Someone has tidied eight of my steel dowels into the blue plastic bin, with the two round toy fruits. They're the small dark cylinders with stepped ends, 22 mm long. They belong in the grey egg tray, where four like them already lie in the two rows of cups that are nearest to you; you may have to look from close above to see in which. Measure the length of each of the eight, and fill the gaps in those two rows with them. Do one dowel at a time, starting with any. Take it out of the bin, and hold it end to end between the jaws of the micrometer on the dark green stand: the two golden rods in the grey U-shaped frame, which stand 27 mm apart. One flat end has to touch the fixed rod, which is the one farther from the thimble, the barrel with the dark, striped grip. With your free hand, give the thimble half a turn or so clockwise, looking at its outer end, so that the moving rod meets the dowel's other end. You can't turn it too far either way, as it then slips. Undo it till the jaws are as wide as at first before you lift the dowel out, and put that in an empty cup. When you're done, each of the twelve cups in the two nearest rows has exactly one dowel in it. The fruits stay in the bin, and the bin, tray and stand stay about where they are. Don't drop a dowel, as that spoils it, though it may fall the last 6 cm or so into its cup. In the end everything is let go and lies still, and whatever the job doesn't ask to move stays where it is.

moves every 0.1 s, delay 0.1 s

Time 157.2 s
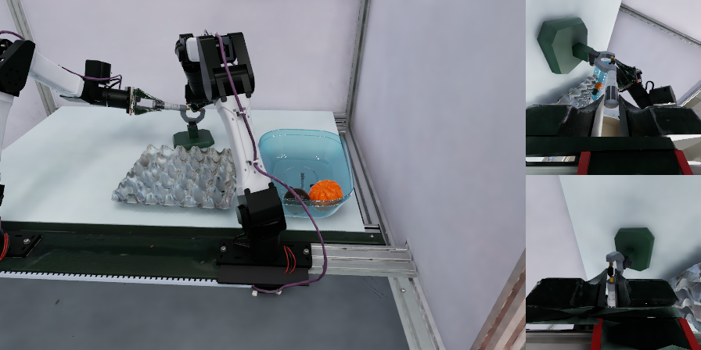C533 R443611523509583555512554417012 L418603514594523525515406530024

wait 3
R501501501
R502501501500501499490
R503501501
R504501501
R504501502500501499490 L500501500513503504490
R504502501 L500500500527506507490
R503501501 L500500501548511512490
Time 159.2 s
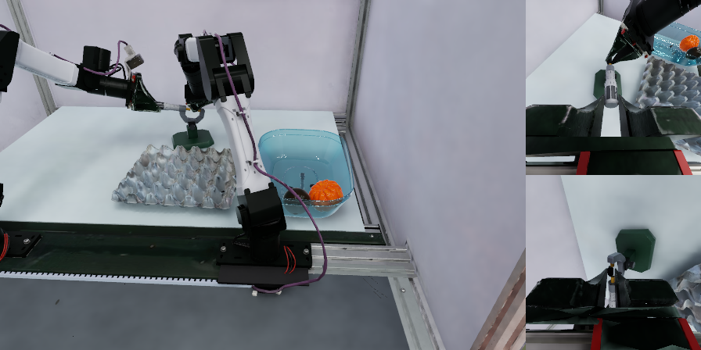C533 R443611523509582556512555417012 L417605512594526522520512403024

R502502500 L502498504572519516490
R502502500 L502498504565517514490
R502502500 L502498504560515513490
R502502500 L502498504555513512490
R502502500 L502498503552512511490
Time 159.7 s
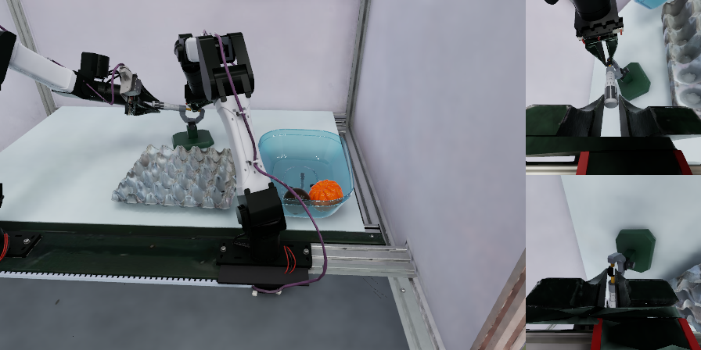C533 R443611523510582556512555417012 L416606513594526521492577437024

R501502499 L502498503549511510490
R499502499 L502499503547511510490
R498502498 L502499503544510509490
R496502498 L502499503541509509490
R496502498 L502499503531506505490
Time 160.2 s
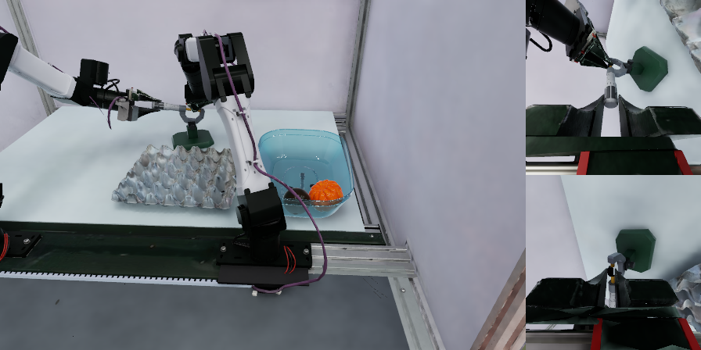C533 R443611523509582556512555417012 L416606513594528520475596484024

R497501498 L502499504521504503490
R497501498 L502499505513501501490
R497501498 L502499506509500500490
R497501498 L502500506507500499490
R497501498 L502500506506500499490
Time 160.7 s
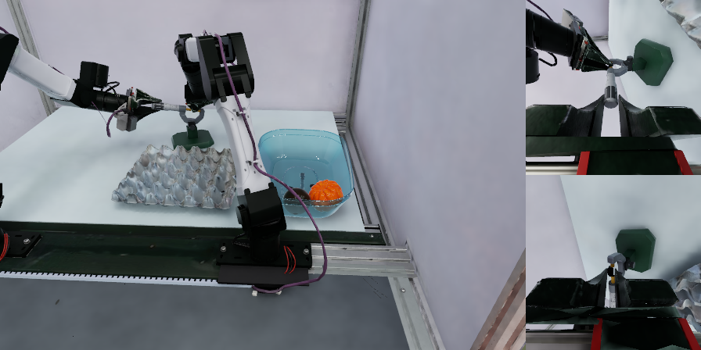C533 R443611523509583556512555417012 L416606513594529521471596498024

R497501499 L502499506506499498490
R498501499 L502499506505499498490
R498501499 L502499506504499498490
R498501499 L502499506503499499490
R498501499 L502499505
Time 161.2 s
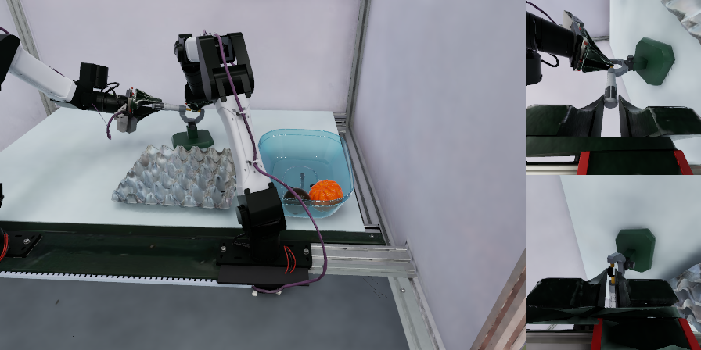C533 R443611523510583556511555417012 L417606514594527521472596501024

R498501499 L501499505
L500499505
L500499504
L500500504
L500499504
L500500504
L500499504
L500499504
L500499504
L500499504
L500500504
R499501499500499500490 L500500504487495497490
R498501499500498501490 L500500504473491494490
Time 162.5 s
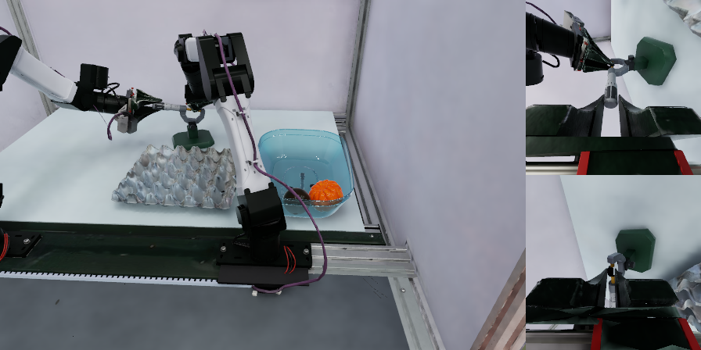C533 R444611523510582556511555417012 L417606514594526520473596502024

R498500499 L500500504451486489490
R498501499 L500500504433481485490
R497500499 L500500503420478483490
R497499499 L500500502413477482490
R496497500 L499501500410476482490
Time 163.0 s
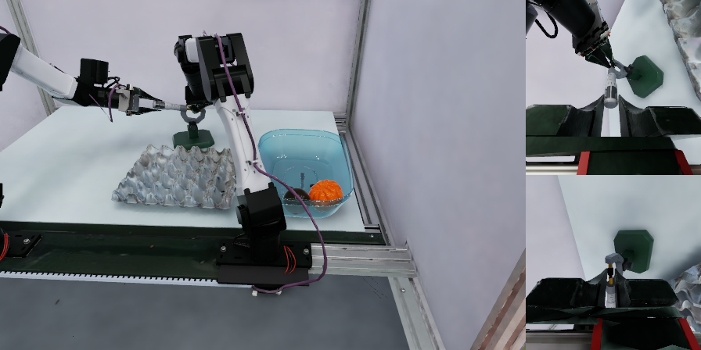C533 R444613523511583554512553416012 L418605514595523520493580440024

R496495501 L498501499408476482490
R496493502502499502490 L497502498407476481490
R495493502502499503490 L496502496405476481490
R495493502502499503490 L496502494404476480490
R496494502502499503490 L498500493403476480490
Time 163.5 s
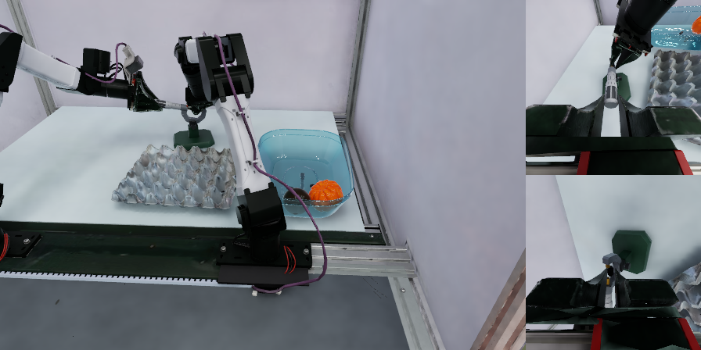C533 R444613522511583554513553416012 L418605514595521522523496403024

R497494502 L500498493403476479490
R498494501 L500498493401477478490
R498493501 L500498493400477478490
R499493501 L500498493399477477490
R500493500 L500498493408480479490
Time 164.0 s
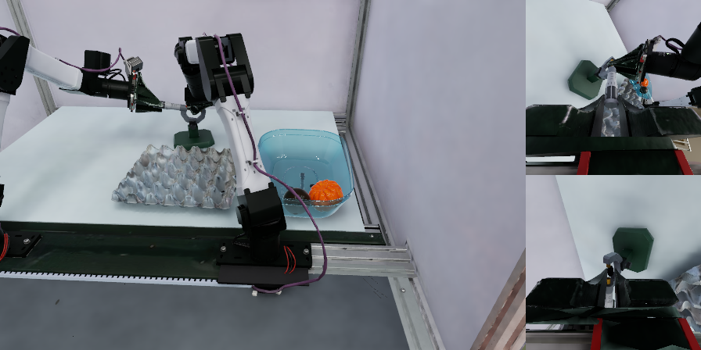C533 R443613523509583555512554416012 L418603514594522526532415457024

R501494500 L500498493416482480490
R500494500 L500498494439488486490
R500494500 L500499494461493491490
R500494500 L500499494477497495490
R500496500 L499499494485499497490
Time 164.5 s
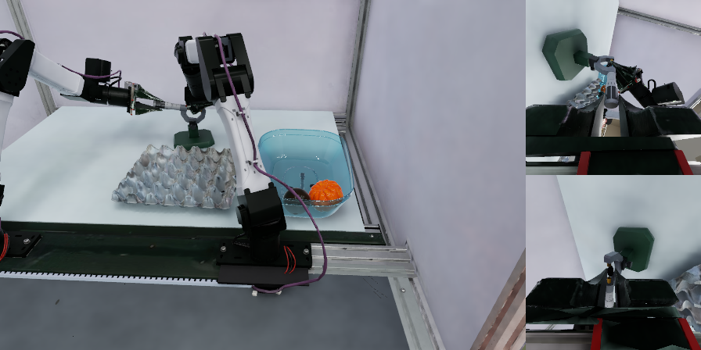C533 R443612523509583555512554417012 L418603515593524527518404522024

R500498500 L499499494490500498490
L499500494492501498490
L500500494494501499490
L499500494496502499490
L499500494497502500490
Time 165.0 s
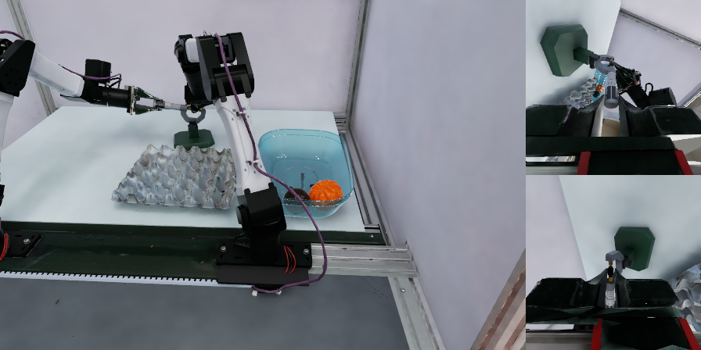C533 R443612523509583556512554417012 L418603515593524527516406529024

L499500494
L500500494
L500500495
L500500495
L499500496
L500500497
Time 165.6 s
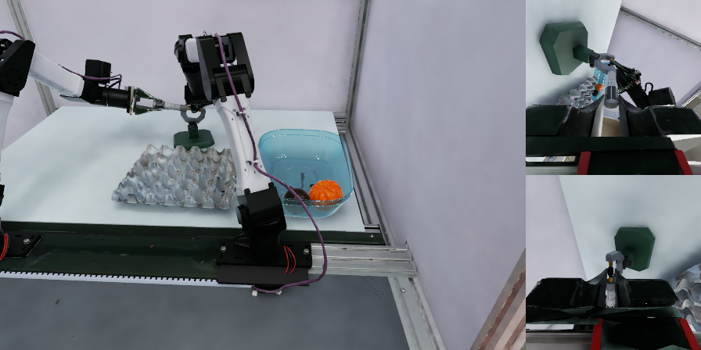C533 R443612523509583556512554417012 L418603514594524525516406530024

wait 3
R502500500500501499490
R503500500
R505500501500502498490
R507500501500502497490
R507500501500502497490 L500500501514502504490
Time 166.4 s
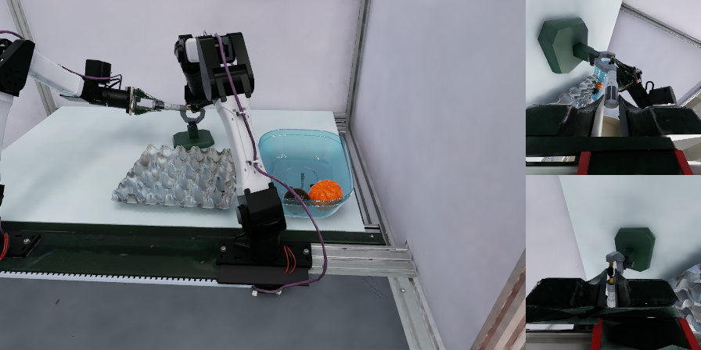C533 R443612523509583556512555417012 L418603513594524524516406531024

R508500501500502497490 L500500502527505507490
R506500501500502498490 L500500503548511511490
R505500501 L500500504564515515490
R504500500 L500500505576517518490
R504500500 L500499506583519519490
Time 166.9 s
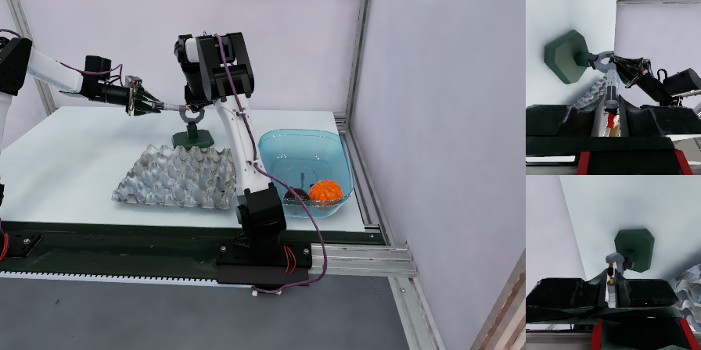C533 R443612523509582556512555417012 L417603512594524523528406483024

R505500500 L501499507586520520490
R506500500 L502499508588521520490
R505500501 L502498508588522519490
R504500501 L501498507588522519490
R503500501 L501498507585522519490
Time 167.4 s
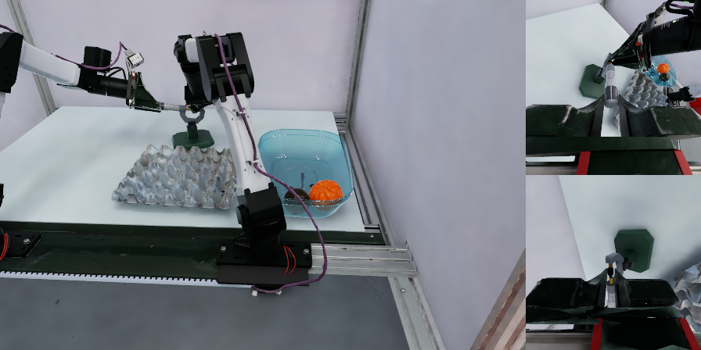C533 R443612522510583555513554417012 L417605511594525522529473408024

R503500502 L501497506582521518490
R503500502 L501497506576519517490
R502500502 L501497505570518516490
R502500502 L501497505564516514490
R502500502 L501498505558514513490
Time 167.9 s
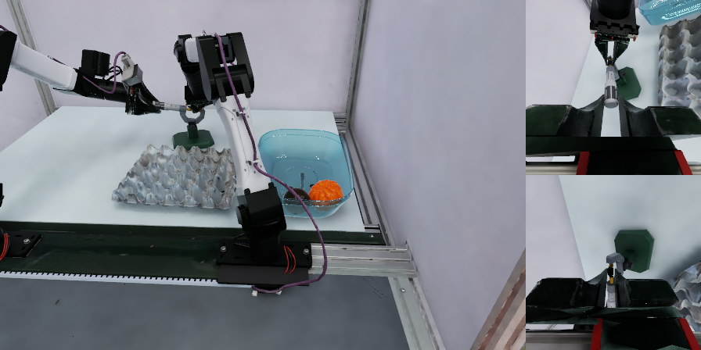C533 R443612522511583555513554417012 L417606512594526521501560420024

R502500502 L501498505553513512490
R502501501 L501498505550511511490
R500501501 L501498504547510510490
R499501500 L500498504545510509490
R497501500 L500498504542509509490
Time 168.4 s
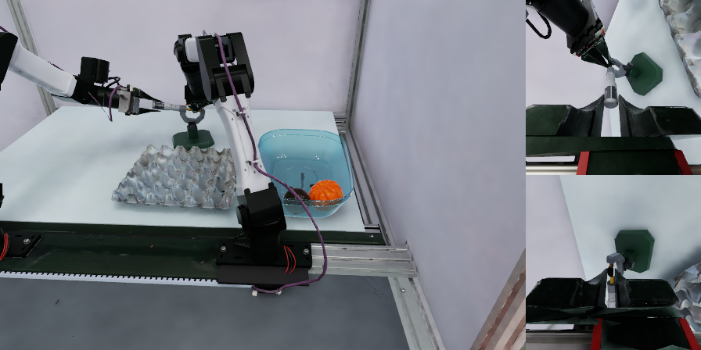C533 R444612523511583555513554417012 L417606513594527520480593468024

R496501499500499499490 L500499504539508508490
R496501499 L500499505529505505490
R497501500 L500499506519503502490
R497501500 L500499507511500500490
R497501500 L500499507507499499490
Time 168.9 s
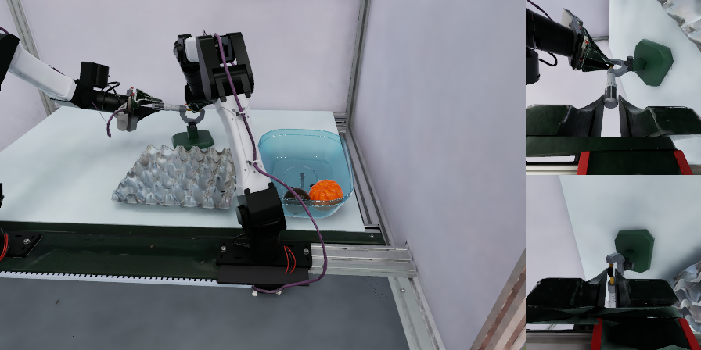C533 R443612522511583555513554417012 L417606513594528520471596499024

R497501500 L500499508505499499490
R497501500 L500499508504499499490
R497501500 L500499508504499498490
R497501500 L500499508503499498490
R498501501 L500499507503498499490
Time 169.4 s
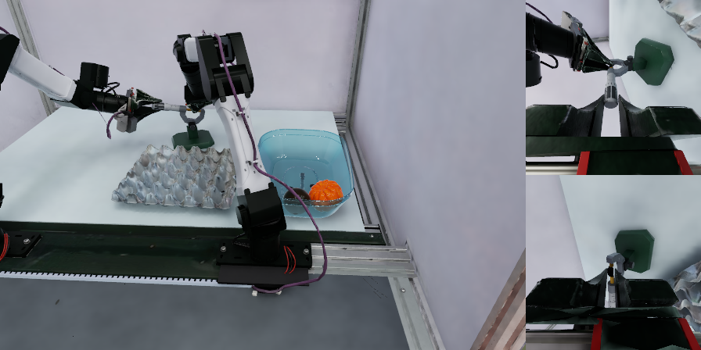C533 R443612522512582555513554417012 L417606513594527520472596501024

L500499507503498499490
L500499507503497500490
R498501501 L500499507502497500490
R498501501 L499499507502497500490
R498501501 L499499506501497500490
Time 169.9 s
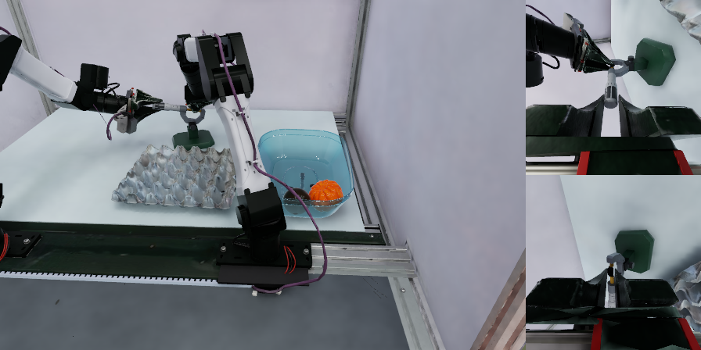C533 R444611522512582555513554417012 L417606513595526519473596502024

L499499506501497500490
R498501501 L499499506501497500490
R498501501 L499499506501497500490
R498501501 L499499506501497501490
R498501500 L499499506501497501490
R497500500 L499500506487493497490
R496500500500499502490 L499500506473490494490
R497500500 L499500506451484489490
R498500501 L499499506435480486490
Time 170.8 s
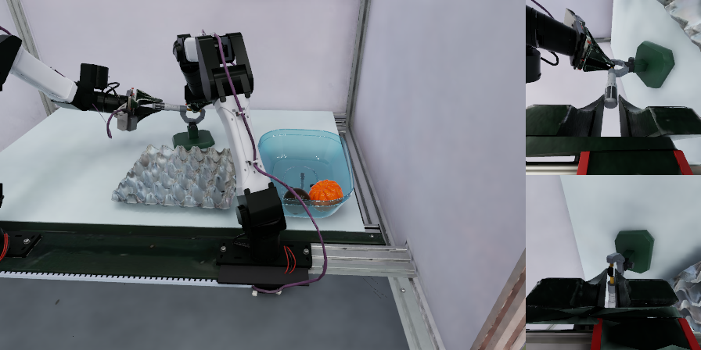C533 R444611522512582555513554417012 L417606513595524519478597487024

R497500500 L499500506421477484490
R496501498 L499499504415476483490
R496503497 L498499503411476483490
R496503497498499502490 L498500501409475482490
R497503497498499502490 L497501499408475482490
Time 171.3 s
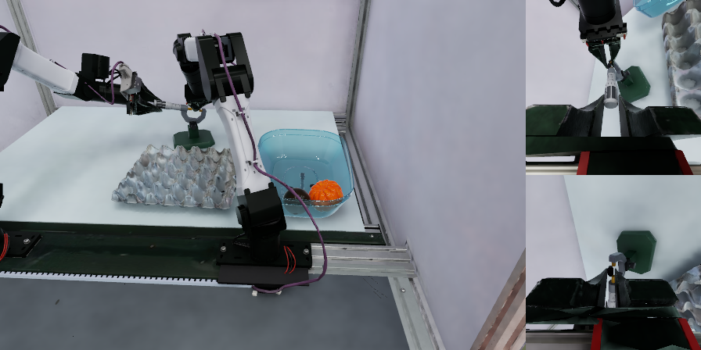C533 R444611524513581557513556418012 L418605514596522520506551414024

R497503496498499502490 L497500497407476481490
R498503497 L499498496407476480490
R498503497 L499498495406476480490
R499503497 L499497495405476480490
R500503497 L499497495405477479490
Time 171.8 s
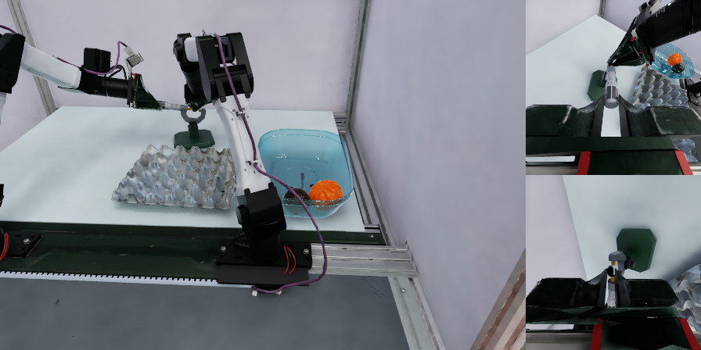C533 R443611523511582556512555418012 L418604513595521523530455416024

R500503498 L499497495404477479490
R500503498 L499497496404477478490
R501503498 L499498496412480480490
R501503498 L499498496421482482490
R502502498 L499498496444488487490
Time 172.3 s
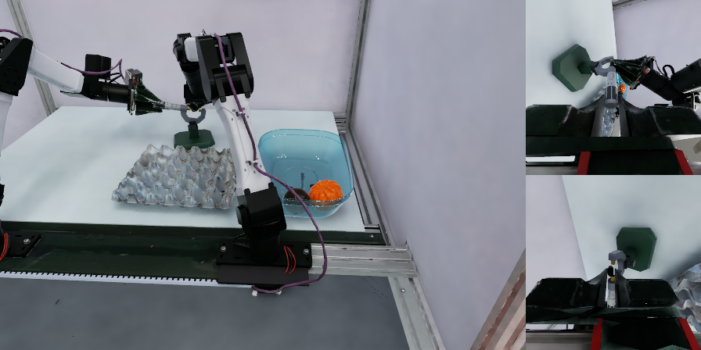C533 R443611523510582556512555417012 L418603514594523526524403499024

R502501497 L499498496465493492490
R503496495 L499499496480497496490
R505490492501500500490 L499499496488499498490
R510479481 L499499496492500499490
R514466471501500499490 L499499496493500499490
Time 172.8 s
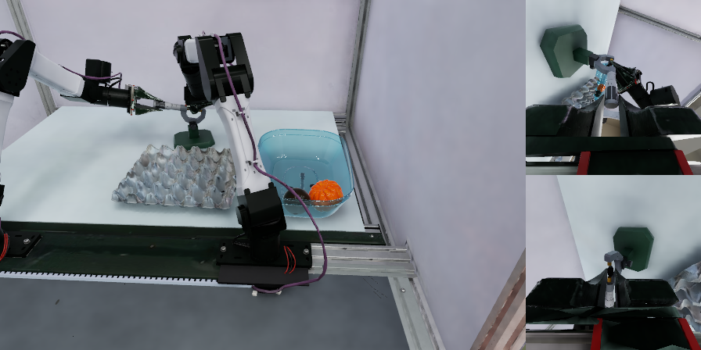C533 R443615520510584552513551415012 L418603515594523526517405526024

R511455451499497499490 L498499496495500499490
R506452436496493499490 L499499496496500500490
R500472418488489497490 L499499497
R492491409481486495490 L499499497
R488507406477484493490 L499499497
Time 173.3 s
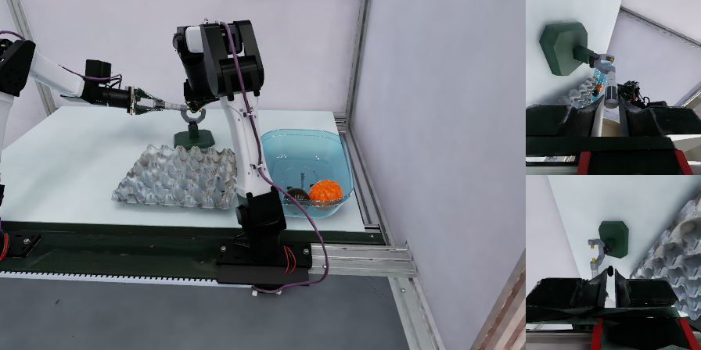C533 R444604499506588547518545413012 L418603515594524526516406530024

R489515404475483492490 L499499497
R492515402475483492490 L499500497
R493510403476483493490 L499499497
R493507405478485494490 L499499497
R494508407479486494490 L499500497
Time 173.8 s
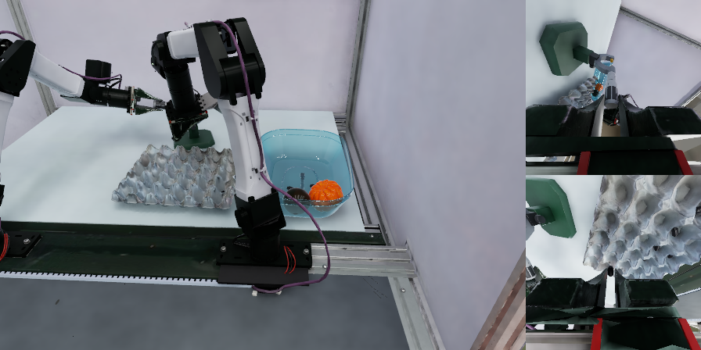C533 R437612465506598520539516409012 L418603514594524526516406530024

R496510418484490495490 L499500497
R499511428489494496490 L499500498
R501510448494499498490
R502508464
R501505481
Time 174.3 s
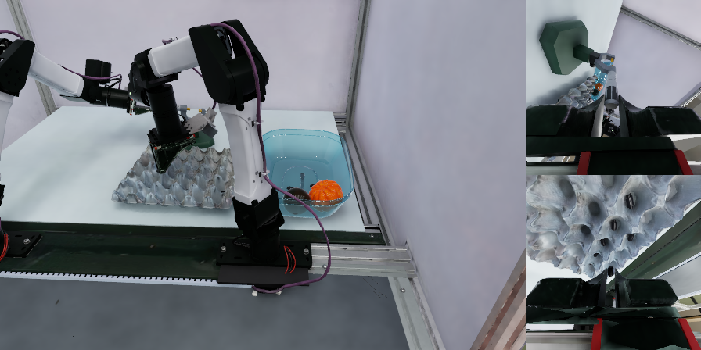C533 R434619439509600504550499413012 L418603514594524526516406531024

R501504491
R501500495
R501498497
R502496497
R503495497
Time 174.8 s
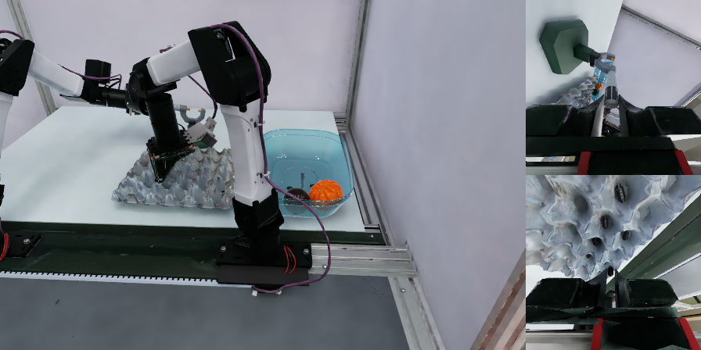C533 R434622437508600504548500412012 L418603514594525525516406531024

R504494497
R504493497
R504493496
R504493496
R504494497
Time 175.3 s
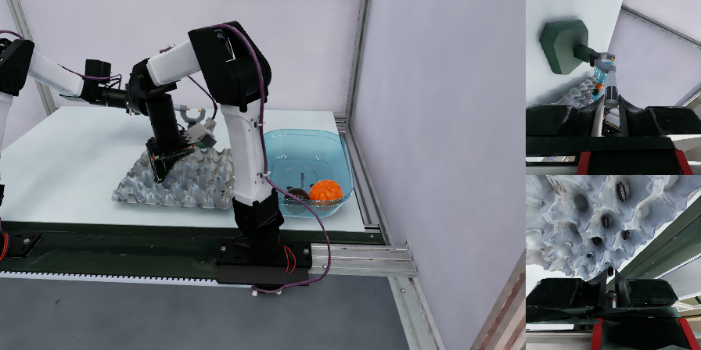C533 R433621437507600505548501412012 L418603514594524525516406531024

R505497497
R506500498500500497490
R505502499500500497490
R504502500
R503501500
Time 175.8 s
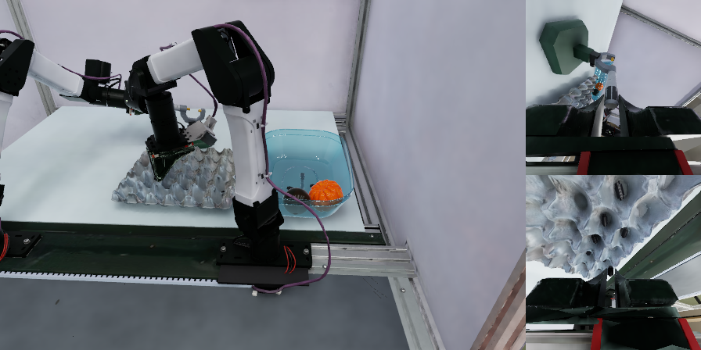C533 R434620436507600505548501412012 L418603514594524525516406530024

R502501501
hold
hold
hold
hold
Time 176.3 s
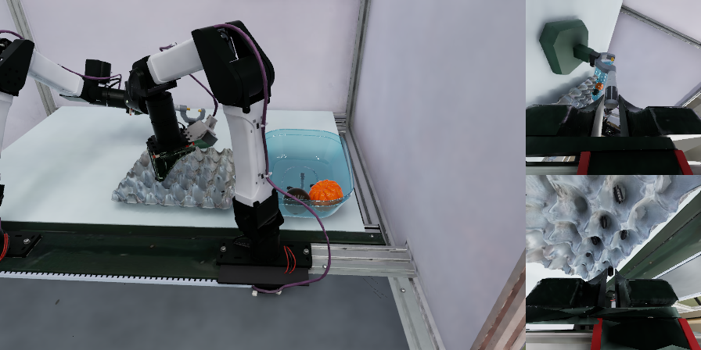C533 R435621436509599506548501412012 L418603514594524525516406530024

R499506500
R499512500
R499518500
R496521503
R494518505
R492514506
R492510506502499502514
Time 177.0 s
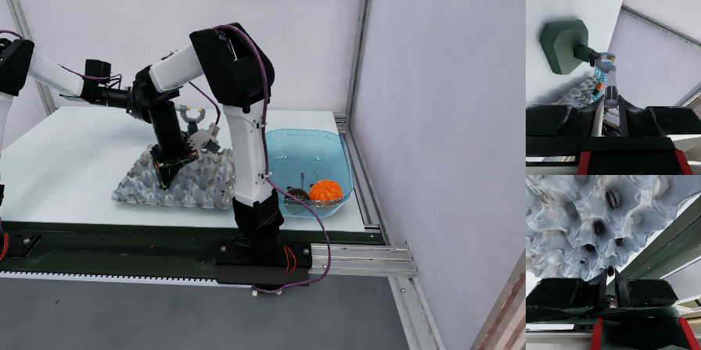C533 R436626435510599505548499412012 L418603514594524525516406530024

R493507505501499501507
R494506504500500501506
R495506504
R495506503
R495506503
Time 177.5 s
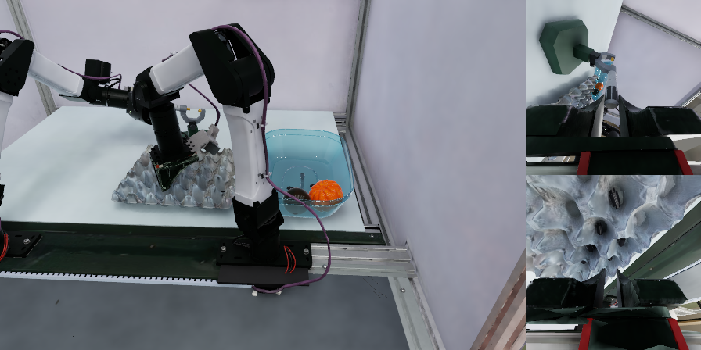C533 R436627435509599506548501412018 L418603514594524525516406530024

R496505503
R496495502
R497485501
R501468501
R505453501
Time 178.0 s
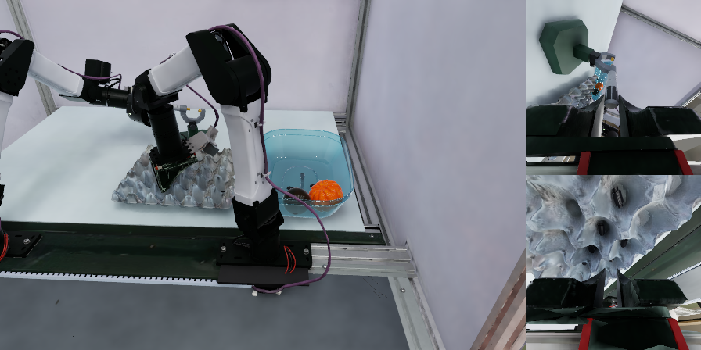C533 R434626436509599506548501412018 L418603514594524525516406530024

R525455502500503499500
R546462501499505498500
R572474502498515494500
R587483504498523491500
R594492502496528487500
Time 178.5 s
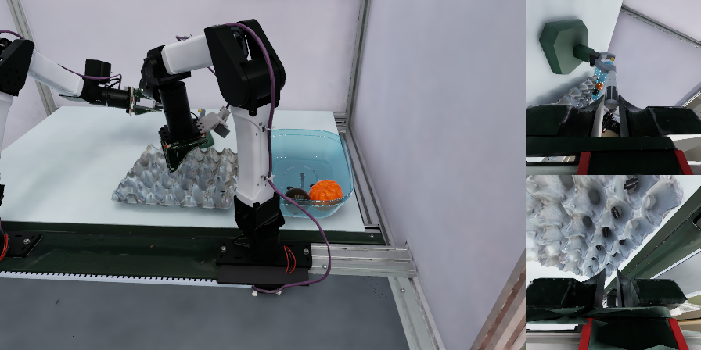C533 R448615440510599506535502406018 L418603514594524525516406530024

R593496501496531486500
R591496501496533486505
R590496501496534486505
R590495500497534486505
R589496500497534486500
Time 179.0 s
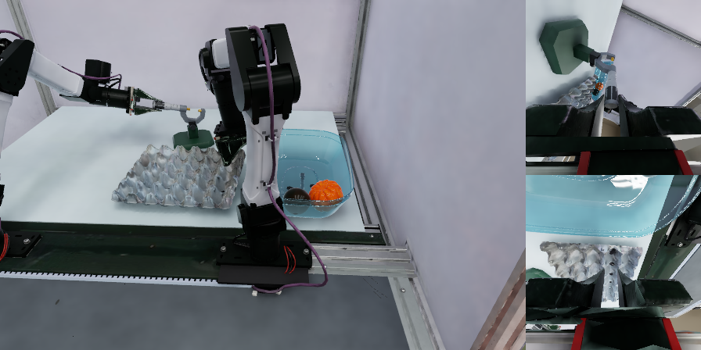C533 R482614446524597494491496401023 L418603514594524525516406530024

R588496499496533486500
R587497499496533486500
R585504501495531486500
R583509506497528487500
R571520507498520489500
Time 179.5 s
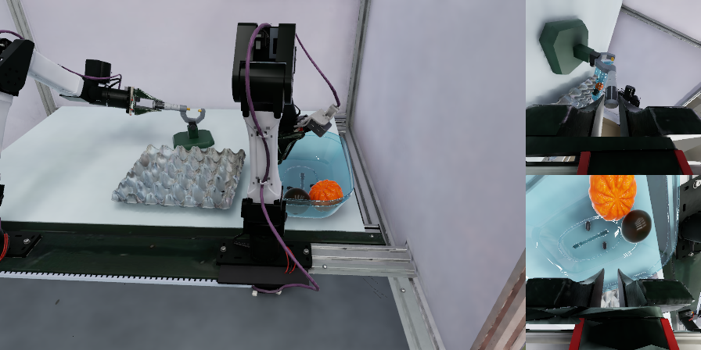C533 R515617447530592476448495415024 L418603514594524525516406530024

R560528509501512492500
R542529509502505494500
R528528506502500496500
R517521503501498497500
R512515502501498497500
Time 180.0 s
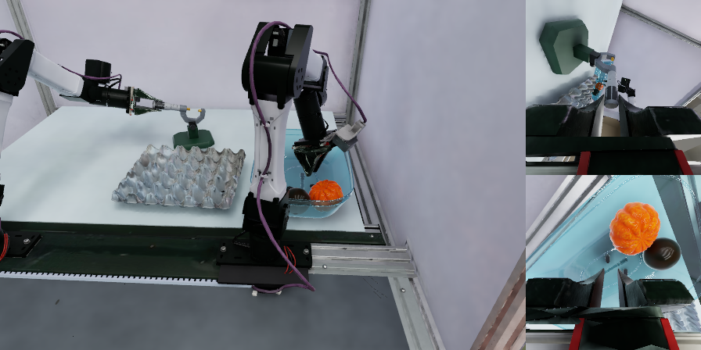C533 R530628449532591472438498422024 L418603514594524525516406530024

R510509501500499497500
R509506498
R507504496
R506502495
R506501494
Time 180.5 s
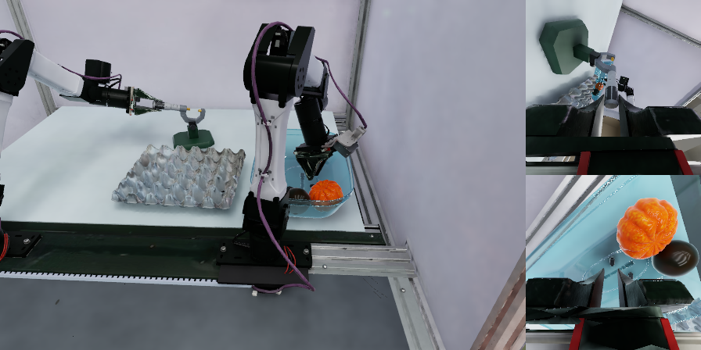C533 R531631451533591475438501421024 L418603514594524525516406530024

R506500494
R505500493
R504500494
R502500495
R501500497
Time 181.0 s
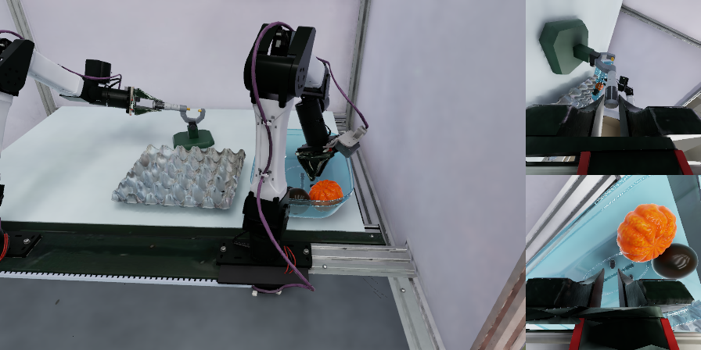C533 R532631450534590473438500421024 L418603514594524525516406530024

R500500498
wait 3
R498502498
R498504497
R498508498
R499511501
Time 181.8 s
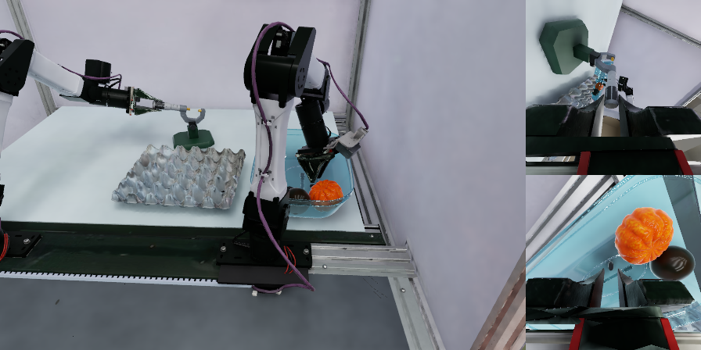C533 R532632448534590471438498421024 L418603514594524525516406530024

R500512504
R501513506
R502511507503500499500
R502509507503500499500
R502506507503500499500
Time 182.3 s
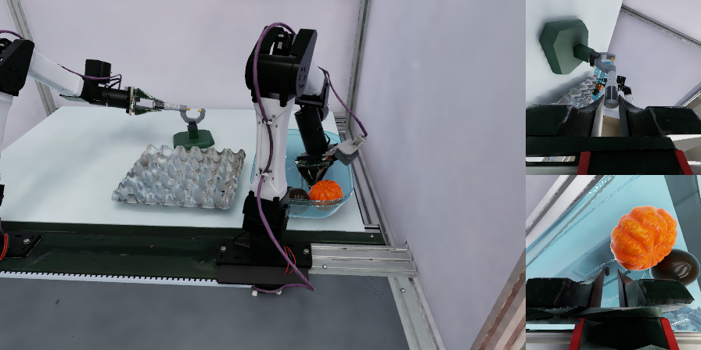C533 R532636447534590471438497421024 L418603514594524525516406530024

R501505506
R501504506
R501503506
R501502505
R501501505
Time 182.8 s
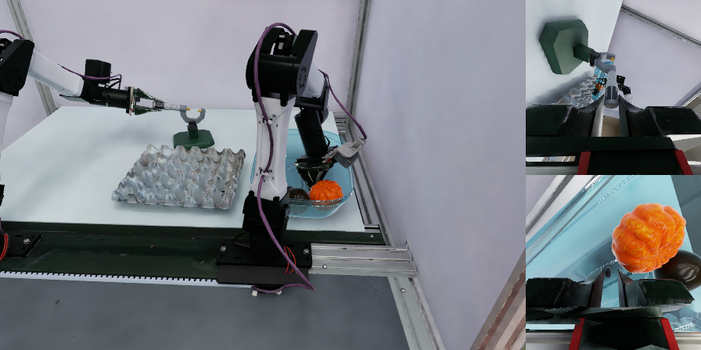C533 R532637448534590471438498421024 L418603514594524525516406530024

R501501505
R501501505
R500501504502500500476
R500501503502500500476
R500500502501500500486
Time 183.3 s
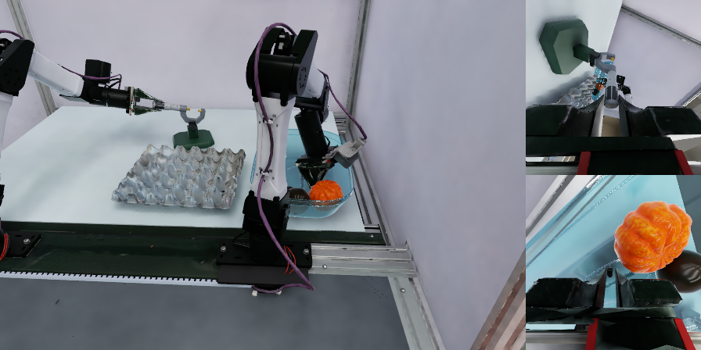C533 R532638449534590472438499421012 L418603514594524525516406530024

R499500501501500500489
R499500501501500500489
R499500501501500500489
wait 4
R500493501
R500485501
R496464504501499501490
R493444507
R479429519505494501490
R464426527508490502490
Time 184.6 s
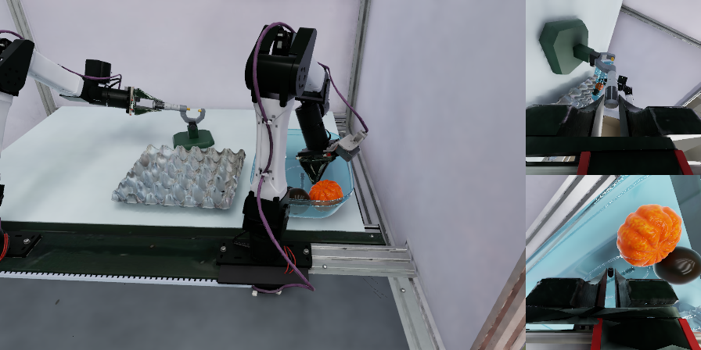C533 R533628452536590476439503421012 L418603514594524525516406530024

R444441533510484505490
R435455538512481506490
R431469542514479507490
R431474548516479507490
R432475554519478507490
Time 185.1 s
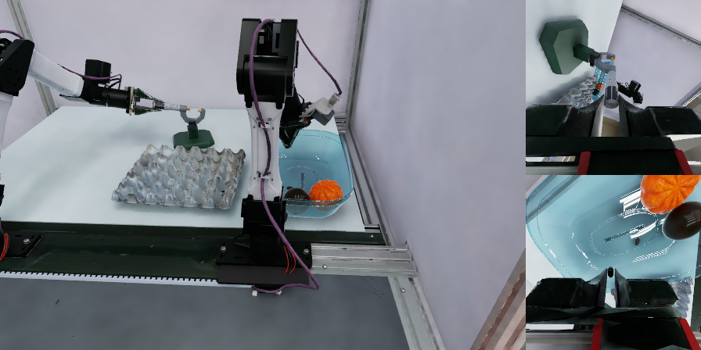C533 R509614468536593499464513408012 L418603514594524525516406530024

R433475562522478507490
R432477566523477507490
R431480568522476507490
R429480569523475507490
R429478570523474507490
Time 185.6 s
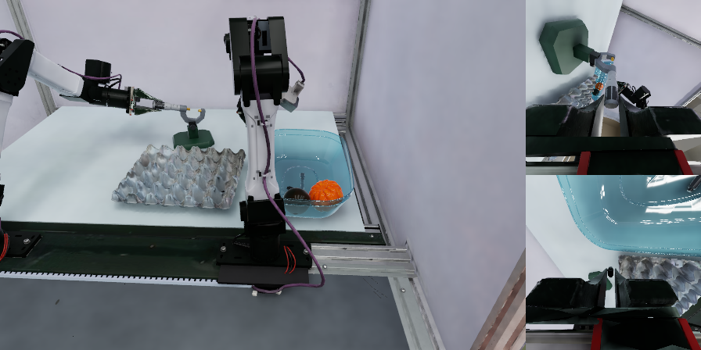C533 R485609488526592529490533406012 L418603514594524525516406530024

R427477570523475507490
R425476572522477506490
R428481566518482505490
R431486560513487505490
R444493546509493504490
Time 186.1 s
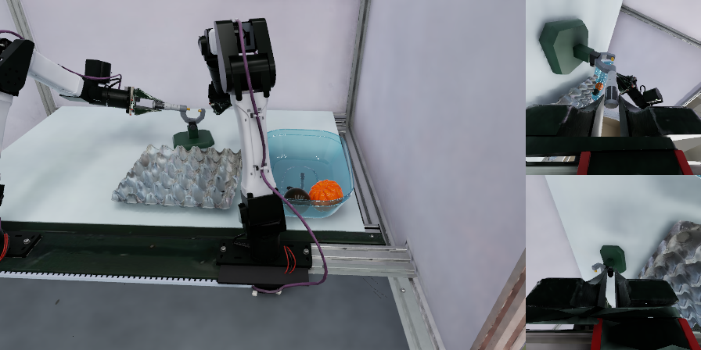C533 R459607510511585551510550414012 L418603514594524525516406530024

R455497535506496503490
R469499522505499503490
R477497517504500502490
R485494514505501502490
R487491514505501502490
